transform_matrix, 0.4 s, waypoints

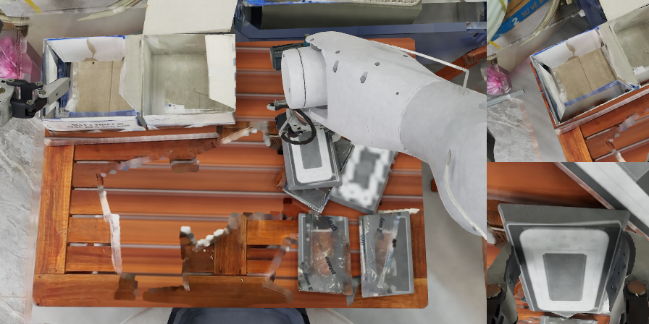R 453 -56 23, 0 -1 -100, 22 -98 1, 71. L 455 339 249, 78 -23 -59, -29 -96 -1, 126. Camera 166 31 988, 23 2 -97, 7 -100 0
right matrix: 0.976 0.217 0.002 0.453 0.217 -0.976 -0.013 -0.056 -0.001 0.013 -1.000 0.023; gripper: 0.071
left matrix: 0.559 -0.289 0.777 0.455 -0.176 -0.957 -0.229 0.339 0.810 -0.009 -0.586 0.249; gripper: 0.126

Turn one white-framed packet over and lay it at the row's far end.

right matrix: 0.982 0.189 -0.019 0.459 0.187 -0.950 0.249 -0.046 0.029 -0.248 -0.968 0.094; gripper: 0.030
left matrix: 0.729 -0.367 0.577 0.448 -0.009 -0.850 -0.527 0.265 0.684 0.379 -0.623 0.242; gripper: 0.104
